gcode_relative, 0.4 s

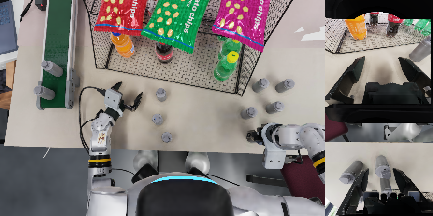R 165 -262 54, 0 0 -100, -1 100 0, 58. L 315 164 26, 84 -42 -34, -43 -90 5, 82. Camera 131 9 707, 17 6 -98, 4 -100 -5

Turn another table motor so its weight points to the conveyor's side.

T1 G91 G1 X14.1 Y-56.9 Z40.3 A-0.1 B0.9 C-29.6 S59.9
